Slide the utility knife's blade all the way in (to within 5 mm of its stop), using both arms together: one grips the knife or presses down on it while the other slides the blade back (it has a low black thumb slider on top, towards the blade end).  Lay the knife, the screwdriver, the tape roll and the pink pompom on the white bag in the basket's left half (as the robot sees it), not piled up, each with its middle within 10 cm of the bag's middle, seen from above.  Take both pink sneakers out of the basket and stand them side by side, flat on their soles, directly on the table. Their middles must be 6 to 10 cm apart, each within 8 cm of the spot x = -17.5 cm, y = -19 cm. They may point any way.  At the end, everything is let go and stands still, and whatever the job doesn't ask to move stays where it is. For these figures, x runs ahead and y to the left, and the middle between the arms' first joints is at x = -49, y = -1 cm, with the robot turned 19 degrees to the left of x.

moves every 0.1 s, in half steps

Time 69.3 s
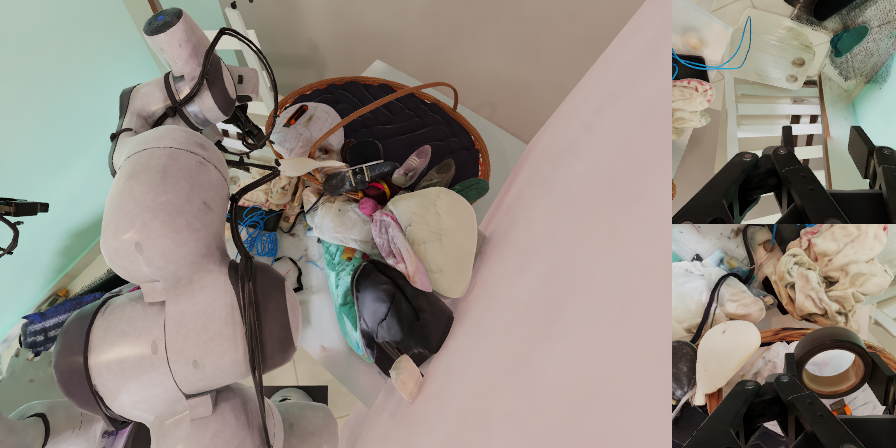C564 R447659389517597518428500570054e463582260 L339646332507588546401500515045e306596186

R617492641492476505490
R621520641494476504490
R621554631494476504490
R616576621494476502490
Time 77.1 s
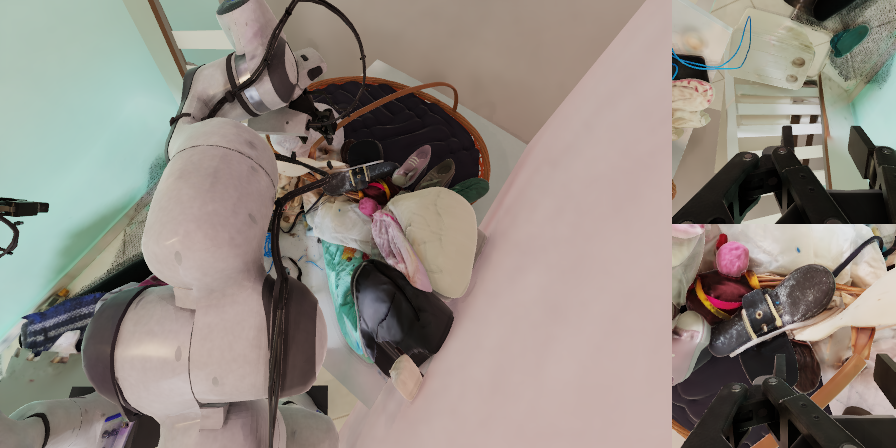C564 R489653381532595504409529531067e470582259 L339646332507588546401500515045e306596186

R588540345482486445500
R591568382491490461500
R592594419498494476500
R589608457505498486500
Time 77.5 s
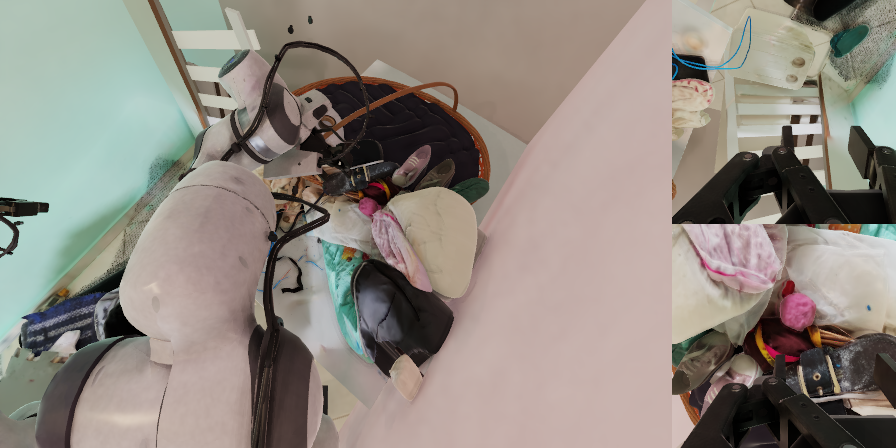C564 R503664360550587497416549522067e469577246 L339646332507588546401500515045e306596186

R589612481507498489500
R576600496507500491500
R563590507508498493500
R547572516508498493500
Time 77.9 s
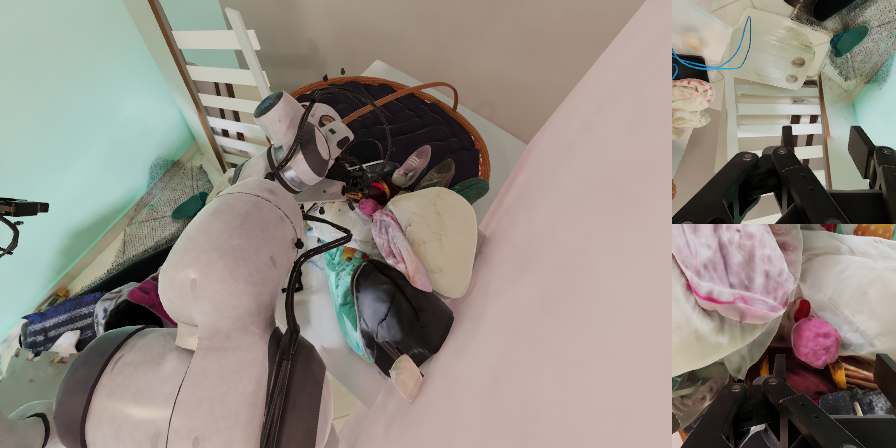C564 R514679356550586497416550522067e471577247 L339646332507588546401500515045e306596186

R538558521508498493500
R526536520505498492500
R516518521505498492500
R510508519507498491500
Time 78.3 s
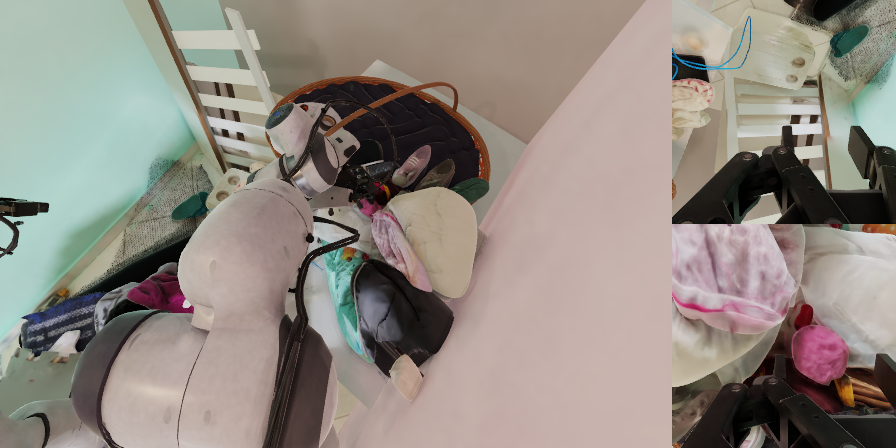C564 R517684356550586497416550522067e472578250 L339646332507588546401500515045e306596186

R508502521508498493500
R508502519508498493500
R508502519508498493500
R507504515506500494500
